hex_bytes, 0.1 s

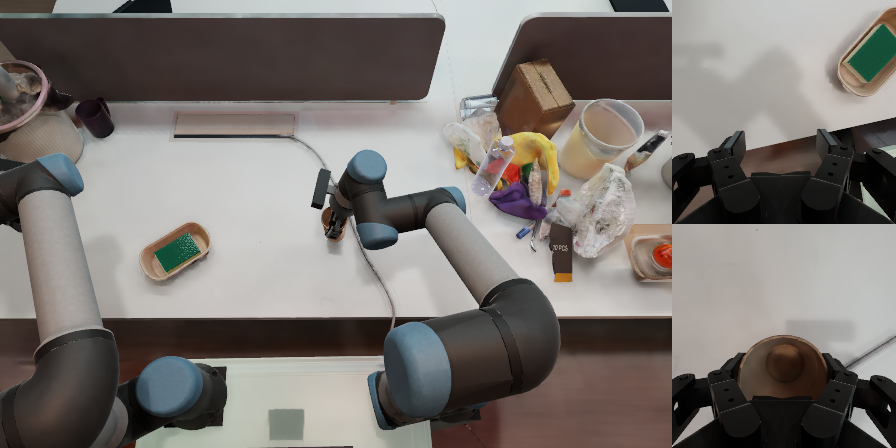R -9 1086 537, -26 96 5, 18 -1 98, 65. L -648 926 436, 0 100 0, 98 0 -20, 64. Camera 1206, 0 90 44, 100 0 0

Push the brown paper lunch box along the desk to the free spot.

8067F88047FF8027F53C48008008008008008003FF
